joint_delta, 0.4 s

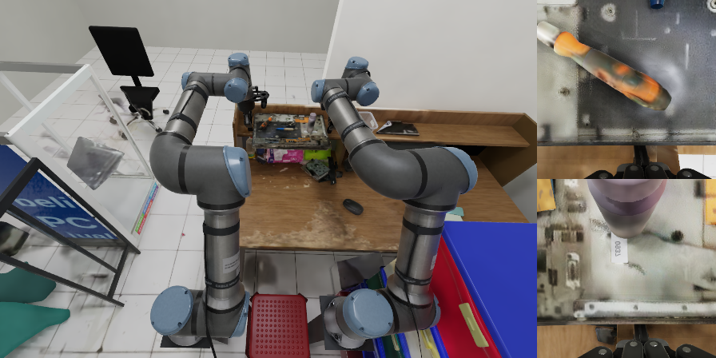R joints -81 -123 -59 -88 95 -82, 733 -270 245, -1 10 -100, 100 1 -1, 0. L joints -91 -125 -56 -89 84 88, 732 100 245, 0 -10 -99, -100 -2 0, 0. Camera -102 27 920, 62 -2 -78, 1 -100 3

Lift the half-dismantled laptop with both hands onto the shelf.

R501493511499505498500 L498493512497495501499
